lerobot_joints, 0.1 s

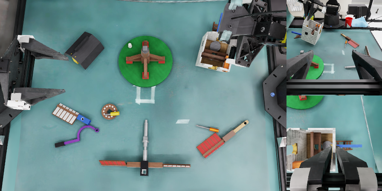R joints -19 -27 48 -20 42 2, 135 -210 170, 38 40 -83, 92 -23 31, 5. L joints -1 -54 68 -1 -7 -2, -6 176 272, -1 -99 -15, -100 1 3, 67. Camera -165 -11 786, 22 2 -98, 1 -100 -2
{"right_j1.pos": -19.3, "right_j2.pos": -27.3, "right_j3.pos": 48.1, "right_j4.pos": -20.1, "right_j5.pos": 42.3, "right_j6.pos": 2.1, "right_grip.pos": 7, "left_j1.pos": -1.3, "left_j2.pos": -54.2, "left_j3.pos": 67.9, "left_j4.pos": -0.7, "left_j5.pos": -6.6, "left_j6.pos": -1.8, "left_grip.pos": 100}

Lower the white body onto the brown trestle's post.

{"right_j1.pos": -19.3, "right_j2.pos": -28.1, "right_j3.pos": 46.0, "right_j4.pos": -19.3, "right_j5.pos": 43.8, "right_j6.pos": 0.7, "right_grip.pos": 0, "left_j1.pos": -1.3, "left_j2.pos": -54.2, "left_j3.pos": 67.9, "left_j4.pos": -0.7, "left_j5.pos": -6.6, "left_j6.pos": -1.8, "left_grip.pos": 100}
